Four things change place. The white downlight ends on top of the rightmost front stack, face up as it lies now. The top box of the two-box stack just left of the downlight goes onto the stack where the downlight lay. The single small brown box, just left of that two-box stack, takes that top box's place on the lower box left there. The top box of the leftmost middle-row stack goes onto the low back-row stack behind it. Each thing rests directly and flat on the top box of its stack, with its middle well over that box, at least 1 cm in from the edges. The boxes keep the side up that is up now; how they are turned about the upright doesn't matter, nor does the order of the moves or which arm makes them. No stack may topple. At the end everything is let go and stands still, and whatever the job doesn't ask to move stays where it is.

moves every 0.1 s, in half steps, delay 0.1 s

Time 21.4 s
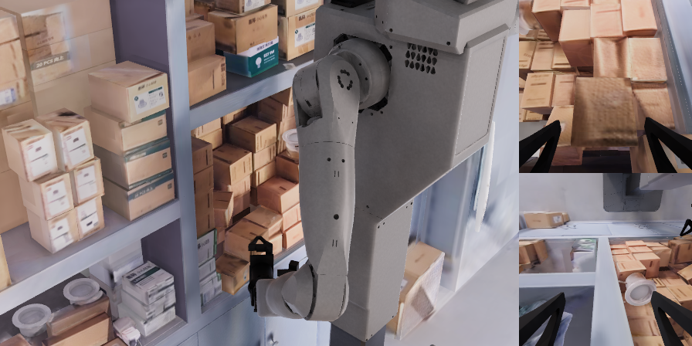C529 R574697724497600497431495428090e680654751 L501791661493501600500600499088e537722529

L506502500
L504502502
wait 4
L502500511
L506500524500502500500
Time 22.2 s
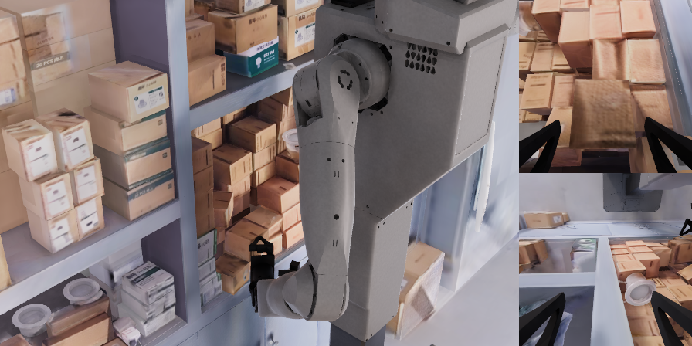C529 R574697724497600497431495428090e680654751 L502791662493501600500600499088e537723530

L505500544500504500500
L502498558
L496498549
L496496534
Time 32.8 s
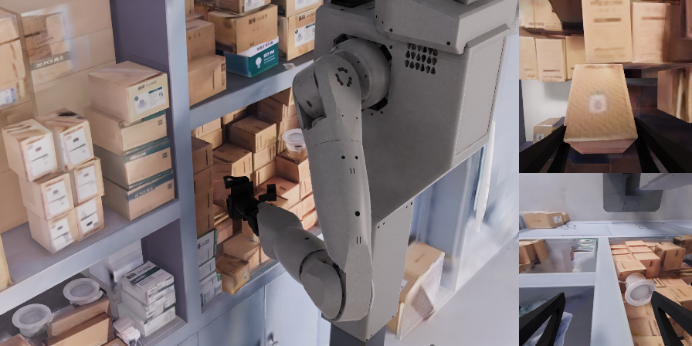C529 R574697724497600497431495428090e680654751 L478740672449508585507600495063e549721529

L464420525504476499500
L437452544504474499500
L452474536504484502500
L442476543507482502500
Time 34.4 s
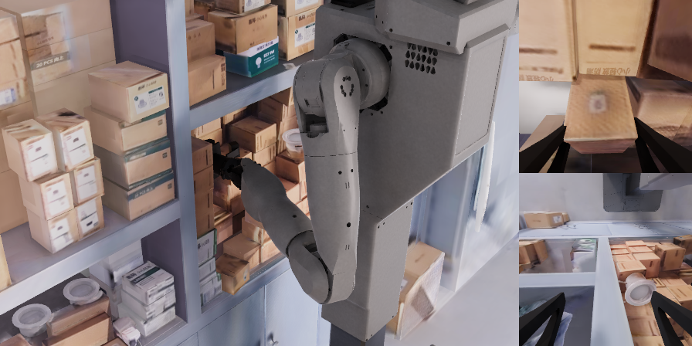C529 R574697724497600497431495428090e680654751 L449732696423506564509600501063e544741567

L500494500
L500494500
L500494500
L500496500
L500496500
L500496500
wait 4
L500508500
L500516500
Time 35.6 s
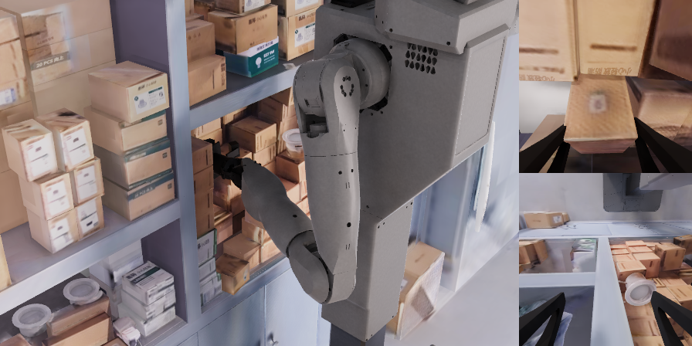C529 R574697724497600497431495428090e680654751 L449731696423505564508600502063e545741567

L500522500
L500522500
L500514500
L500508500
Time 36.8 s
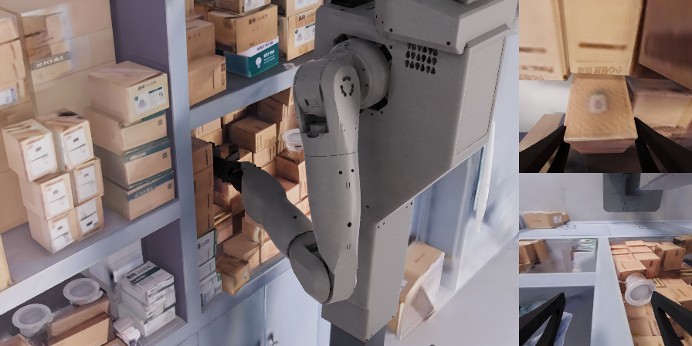C529 R574697724497600497431495428090e680654751 L449734696423504564508600502073e545741567

L500500500500500500517
hold
hold
hold
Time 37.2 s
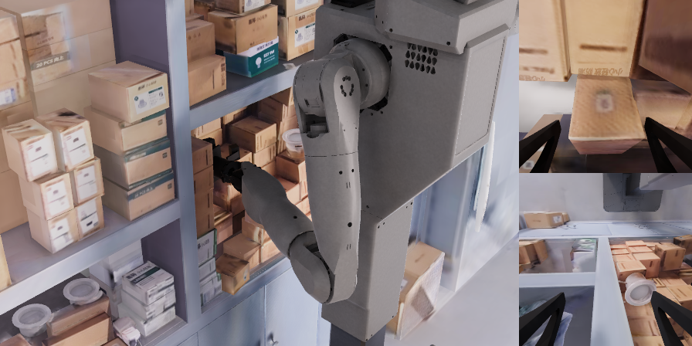C529 R574697724497600497431495428090e680654751 L449734696423504564508600502088e547740566

hold
L510500491
L522500483
L544502462
L560502447
L574502432499506499500
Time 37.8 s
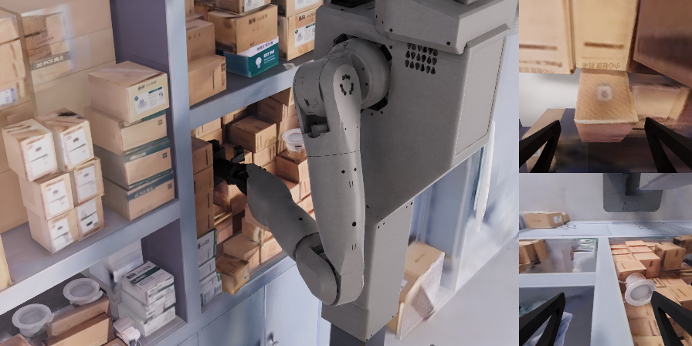C529 R574697724497600497431495428090e680654751 L458733688423504564508600503088e552737559

L555504447499506499500
L553500443497508500500
L540498458499508499500
L548502445494508497500
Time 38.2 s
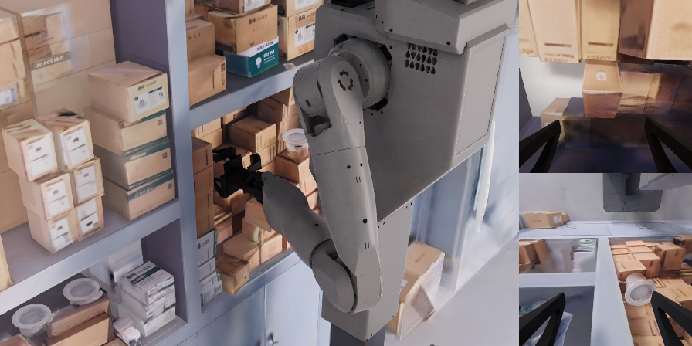C529 R574697724497600497431495428090e680654751 L467732680426505568508600502088e558730546

L557518435490508493500
L555548436482504484500
L548574445474498475500
L530606456462492464500
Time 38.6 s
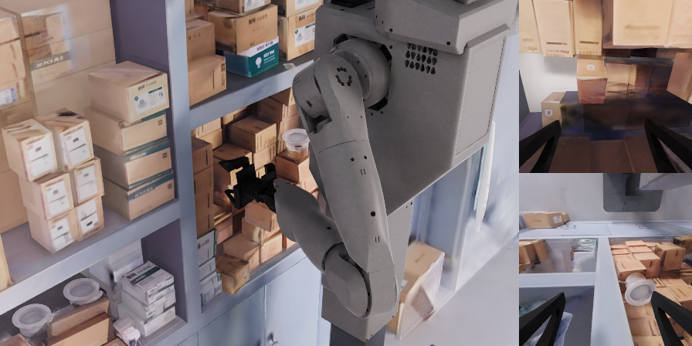C529 R574697724497600497431495428090e680654751 L478745667430527566524596486088e562723535

L520622465458490460500e489502500
L517626471457488456500e477518513
L515630472455490454500
L505614476461490460500
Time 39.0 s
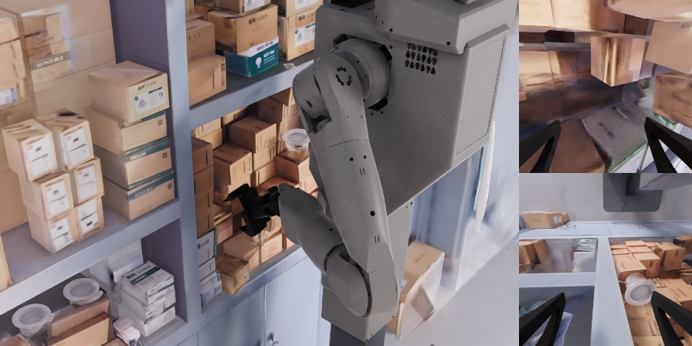C529 R574697724497600497431495428090e680654751 L483769660440564549552577463088e561724536

L504602480466490463500
L493582493478492474500
L484570504488496484500
L484548506493498493500
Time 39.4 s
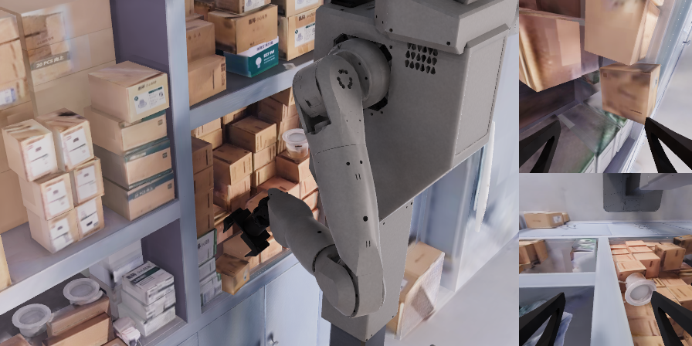C529 R574697724497600497431495428090e680654751 L482789658453583532568557453088e556729543

L484532506
L491512505
L497502503
hold
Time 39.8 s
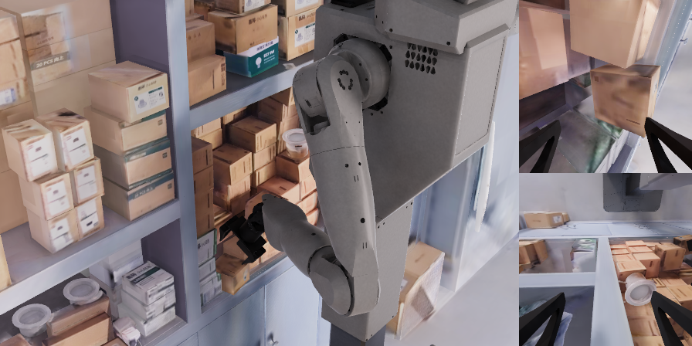C529 R574697724497600497431495428090e680654751 L481791658454583531568556452088e555731545

hold
L488506508500500500460
L480510513500500500460
L466514523500498500460
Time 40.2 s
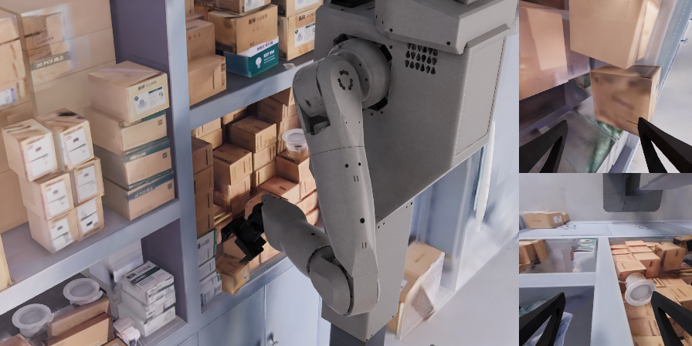C529 R574697724497600497431495428090e680654751 L479793659454583531568556452045e553732548

L459516529501498499460
L457518534501500499468
L456518532500500500485
L459522529
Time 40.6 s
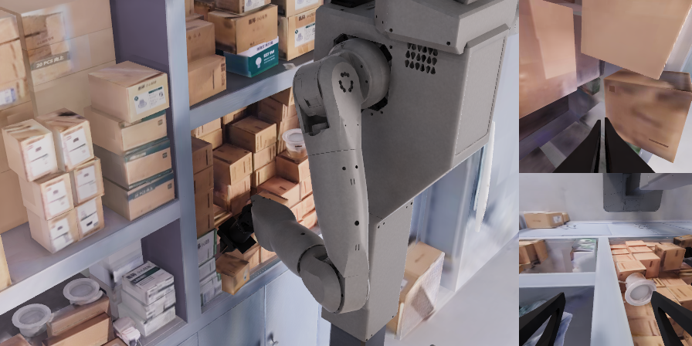C529 R574697724497600497431495428090e680654751 L472796665454583531568556452000e549736553

L463526528500500500505
L471534521501500501505
L481540515501500501505
L496534504499498499505
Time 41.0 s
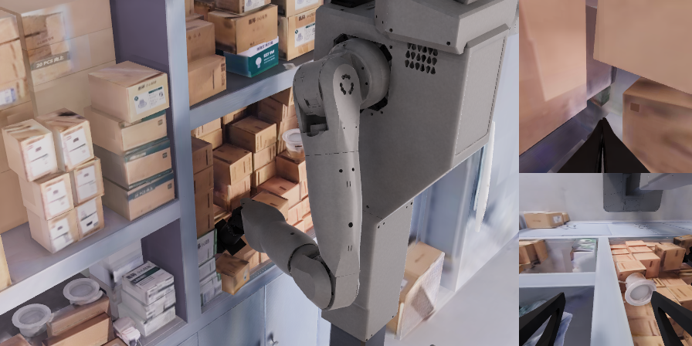C529 R574697724497600497431495428090e680654751 L465802669453582532567557453000e545738559

L506526497499500496505
L522514485497500494505
L532506476496500493505
L537504469493500493505
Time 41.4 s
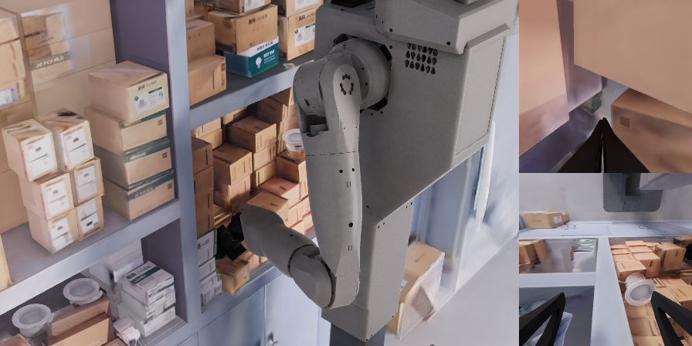C529 R574697724497600497431495428090e680654751 L469806667456584531569553452001e546738559

L537504469493500493505
L521484478496500496505
L511468485499500499505
L508460488501500504505
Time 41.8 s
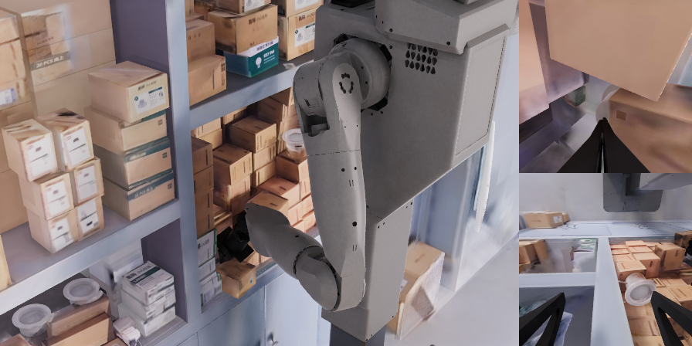C529 R574697724497600497431495428090e680654751 L474803664460587529572549451001e549736554

L509460486505500509505
L524478470513504518505
L525494469512504516505
L542508454512506516505
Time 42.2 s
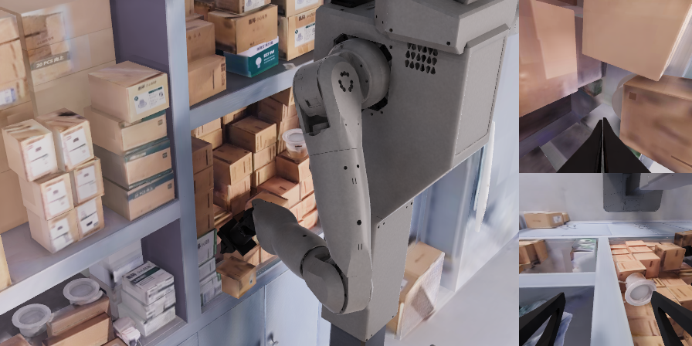C529 R574697724497600497431495428090e680654751 L476796661451579536565561454001e554732548

L530504467509506513500
L545498448521508529500
L564494428538514547500
L577508413544516554500e569418415
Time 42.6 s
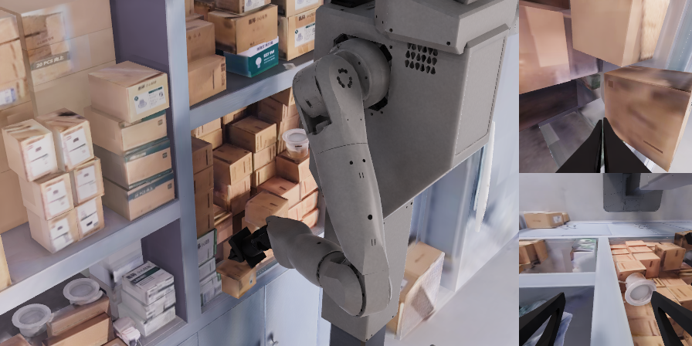C529 R574697724497600497431495428090e680654751 L482794655438558552546581464001e563724537

L591532398546518556500e554428429
L575554407550518557500e528462466
L560568418555518560500e507498502
L545578431553516555500e490526531
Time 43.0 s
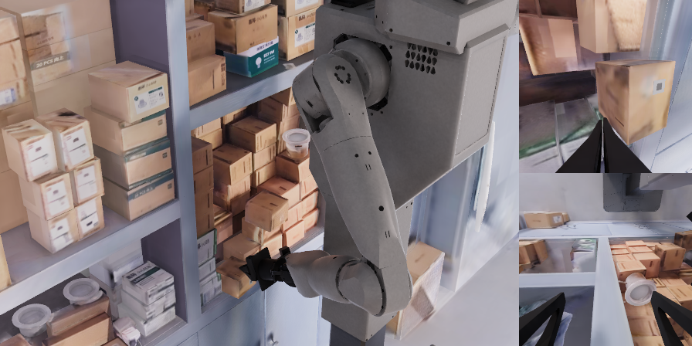C529 R574697724497600497431495428090e680654751 L489799646432534565525594477001e567719533

L535586438549516550500e482546554
L528576450539512537500e482546557
L518562467530508527500e486544556
L512540484516504515500e493528539
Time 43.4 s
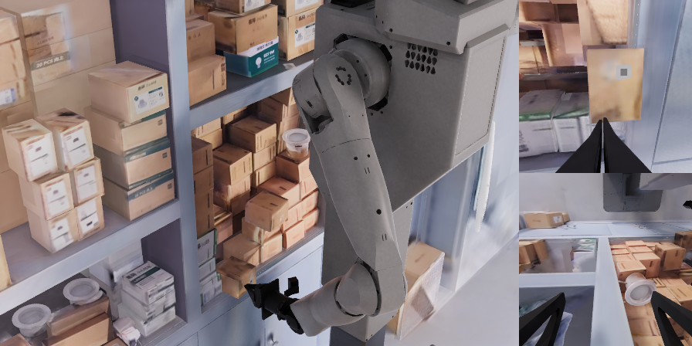C529 R574697724497600497431495428090e680654751 L493811636432502574501600498001e566723537

L500518500
L497490511
L501496504
hold
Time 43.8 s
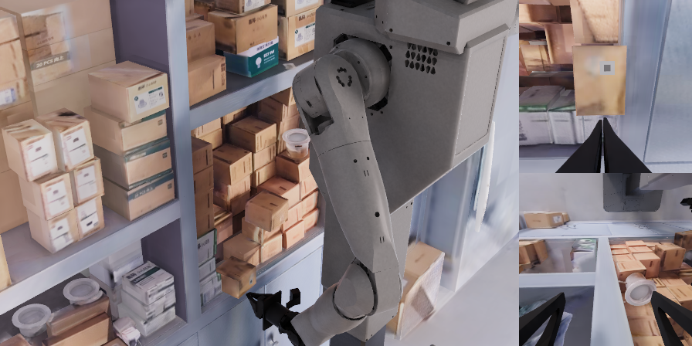C529 R574697724497600497431495428090e680654751 L493812637432501574500600499001e565725540

hold
L501498504500500500540
L500498506500500500540
L497498508500498500540
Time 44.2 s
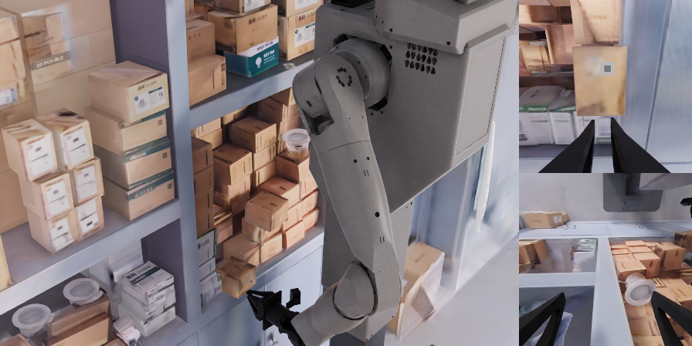C529 R574697724497600497431495428090e680654751 L493812637432501574500600499042e565726541

L498498510500498500540
L488498519500498500540
L479498527500498500524e506512524
L472498531500500500509e504514529
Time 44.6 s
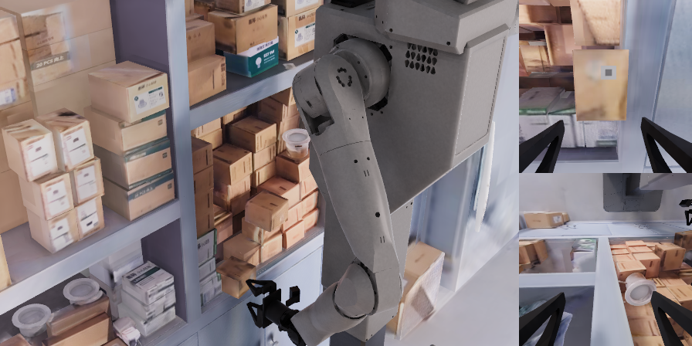C529 R574697724497600497431495428090e680654751 L492811640432501573500600499087e565727543

L472498531
L481500523
L484500515
L493500507
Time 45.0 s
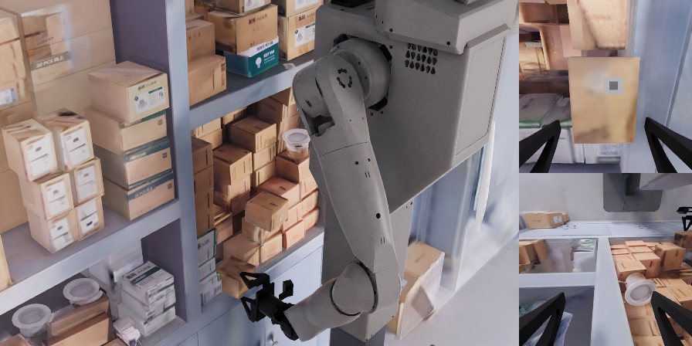C529 R574697724497600497431495428090e680654751 L487811645432500573500600500088e565729546

hold
hold
hold
hold
hold
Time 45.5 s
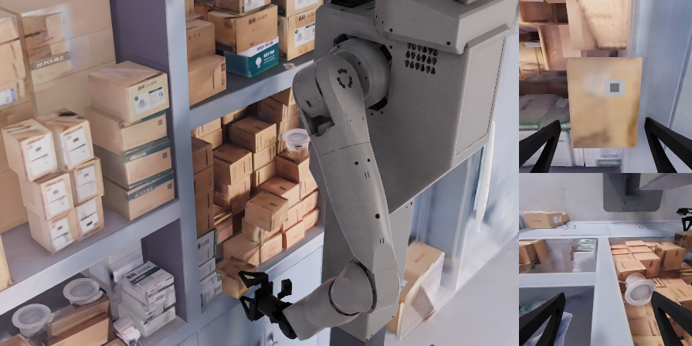C529 R574697724497600497431495428090e680654751 L487811645432500573500600500088e565729547

hold
L499502501500500500468
L500502500500500500468
L500500500500500500482
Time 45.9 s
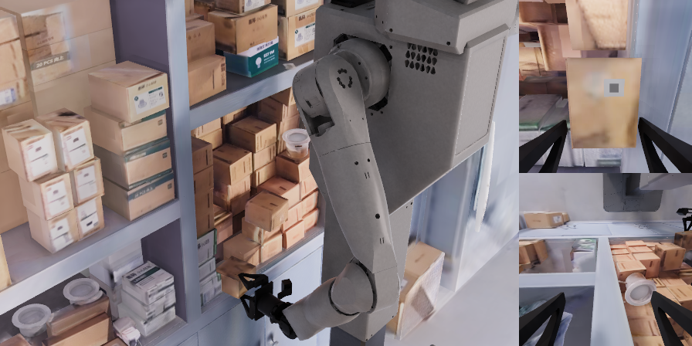C529 R574697724497600497431495428090e680654751 L487811645432501573501600499060e565729547

hold
hold
hold
L506486503500500500506
L510472507
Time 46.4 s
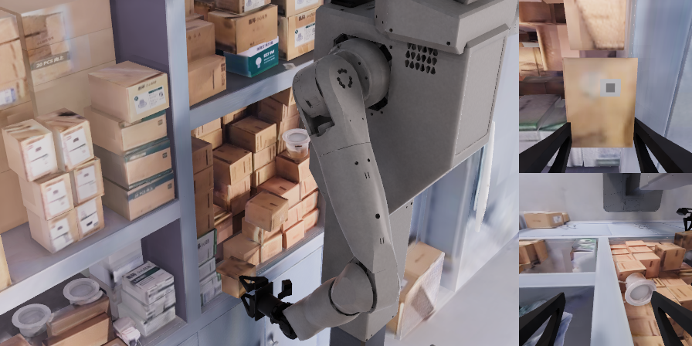C529 R574697724497600497431495428090e680654751 L487811646432501573501600499061e565728545

L507436507497506500500
L503412497496512498500
L495394488496518498500
L485400481494520497500
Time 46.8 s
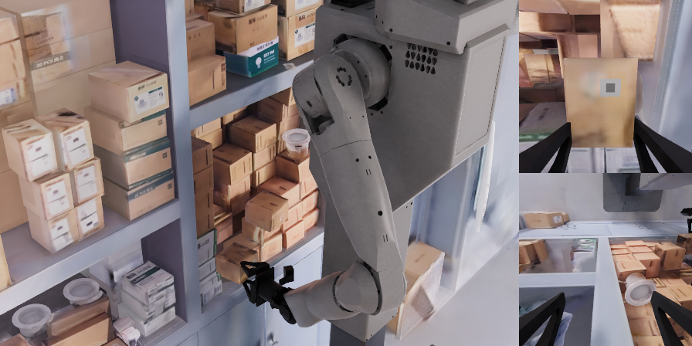C529 R574697724497600497431495428090e680654751 L488796648437505578504600497061e565723537

L489422500497516500500
L498442518499512501500
L509480554504506502500
L521498579510504505500
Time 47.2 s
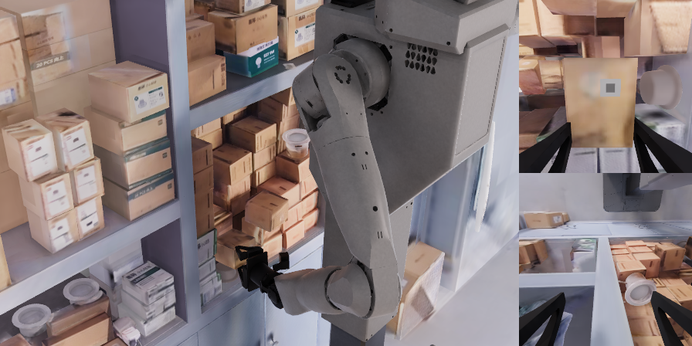C529 R574697724497600497431495428090e680654751 L487785649444506583503600494061e561719530

L520516587508500503500e492548562
L512518581508496503500e494546565
L503512557507498505500
L496510537
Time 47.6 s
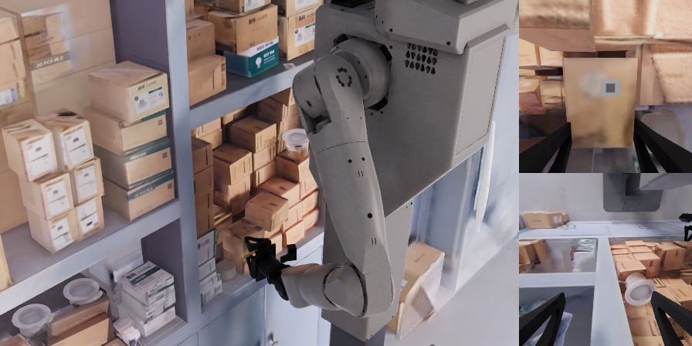C529 R574697724497600497431495428090e680654751 L491790665444502583502600498061e561725538

L496502517
L500498506
L501496501
L503496500
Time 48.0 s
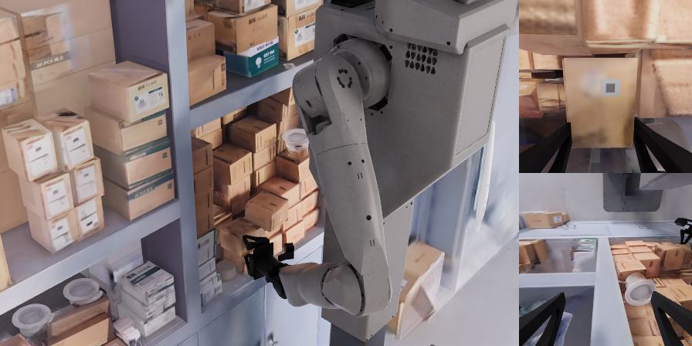C529 R574697724497600497431495428090e680654751 L490791666444501583501600499061e560728542

hold
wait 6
L503508500
L506516500
L506520497
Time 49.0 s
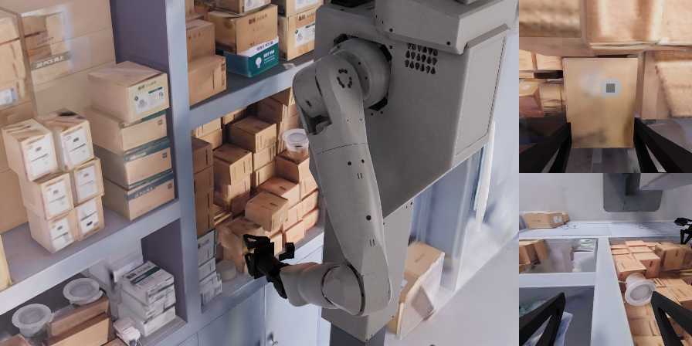C529 R574697724497600497431495428090e680654751 L491791666444500583500600500061e560728542

L504522499
L501510501
L500506503
L500504503
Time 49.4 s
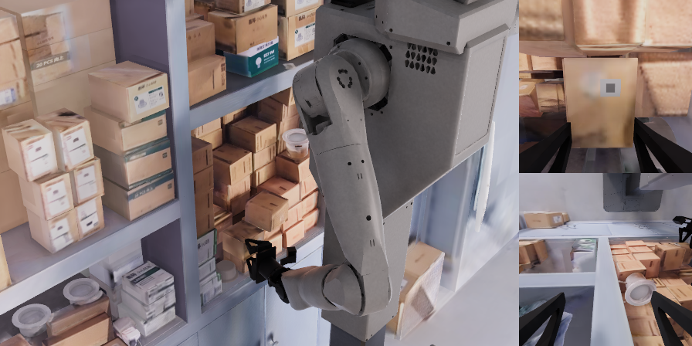C529 R574697724497600497431495428090e680654751 L491793666444500583500600500061e560728543

L500504503
L500504503
L499504501
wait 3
L500502500500500500529
L500502500500500500529
L500500500500500500518
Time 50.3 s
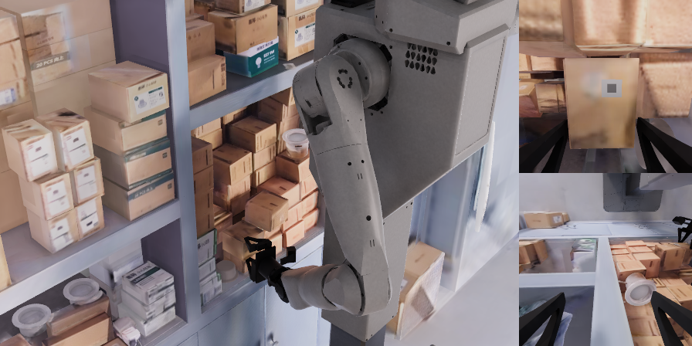C529 R574697724497600497431495428090e680654751 L491793666444500583500600500088e560728543

hold
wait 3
L507500490
L514500479
L529498457
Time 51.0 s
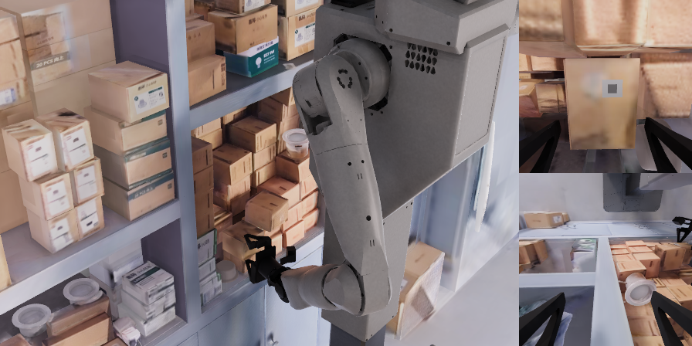C529 R574697724497600497431495428090e680654751 L492793666444500583500600500088e561727541

L541498438
L544484427
L542468424
L534458434
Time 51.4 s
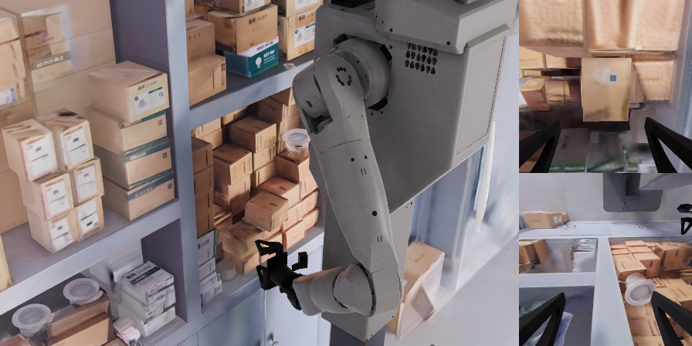C529 R574697724497600497431495428090e680654751 L501790654444500583500600500088e565720534

L531462445
L520474463e491466457
L510482475e480478467
L499492487
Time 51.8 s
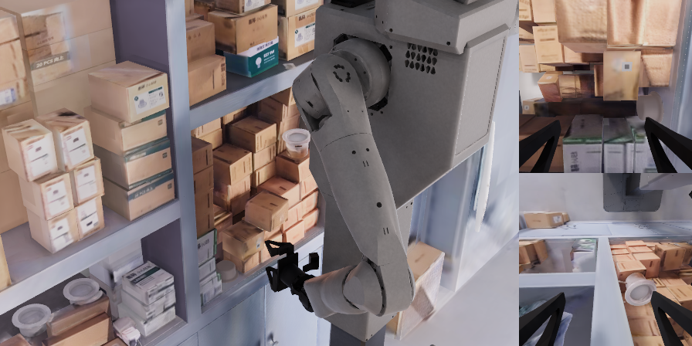C529 R574697724497600497431495428090e680654751 L506784646444501583500600499088e567713525

L497494494
L497498497
L496498498
hold
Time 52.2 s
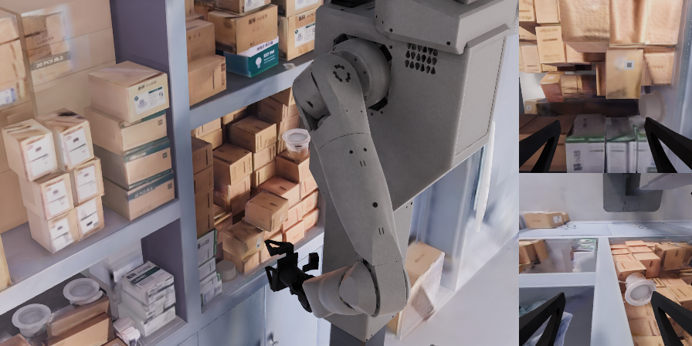C529 R574697724497600497431495428090e680654751 L506784646444500583500600499088e565712524

hold
hold
hold
hold
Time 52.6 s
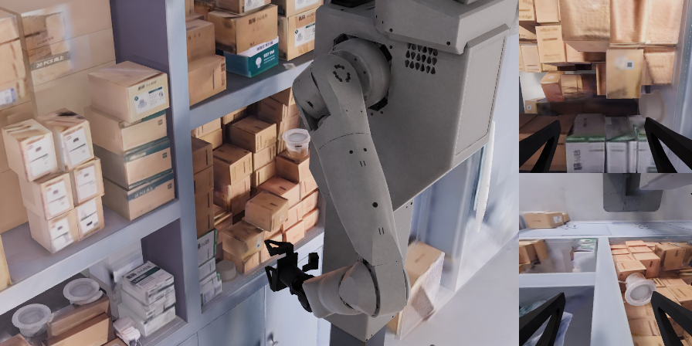C529 R574697724497600497431495428090e680654751 L506784646444500583500600499088e565712524

hold
hold
hold
hold
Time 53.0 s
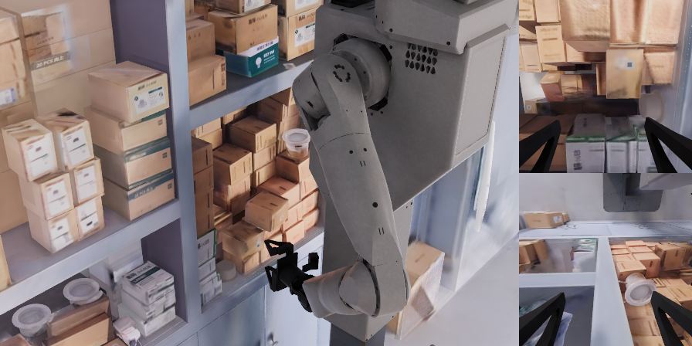C529 R574697724497600497431495428090e680654751 L506784646444500583500600500088e565712524

hold
hold
hold
